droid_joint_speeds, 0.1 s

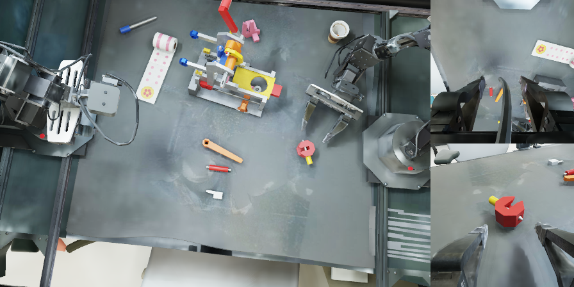R joints -56 25 49 57 82 -167, 23 -231 39, -88 40 -27, 41 91 1, 58. L joints -15 -40 30 4 86 -17, -38 283 248, 0 -23 -97, 100 1 0, 48. Camera -196 22 919, 19 1 -98, 9 -100 1

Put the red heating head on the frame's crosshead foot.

[0.00, 0.01, 0.00, 0.01, -0.01, -0.01, 0.01, -0.01, -0.01, 0.01, 0.00, 0.00, -0.01, 0.19]
